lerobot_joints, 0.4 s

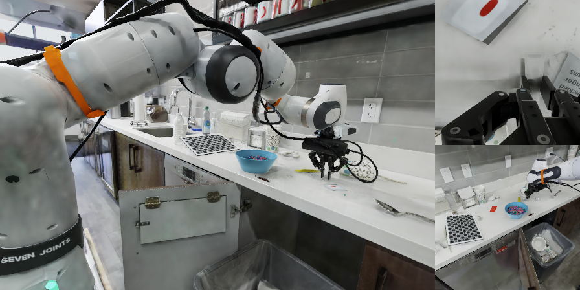R joints -13 62 9 -53 -3 130 -16, 845 -106 15, 25 5 -97, -12 99 2, 21. Camera 14 -430 290, 63 74 -21, 77 -64 3
{"j1.pos": -13.1, "j2.pos": 61.9, "j3.pos": 9.1, "j4.pos": -53.1, "j5.pos": -3.2, "j6.pos": 130.0, "j7.pos": -16.0, "grip.pos": 24}

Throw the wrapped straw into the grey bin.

{"j1.pos": -12.6, "j2.pos": 60.6, "j3.pos": 7.8, "j4.pos": -55.1, "j5.pos": -4.1, "j6.pos": 129.6, "j7.pos": -13.7, "grip.pos": 23}
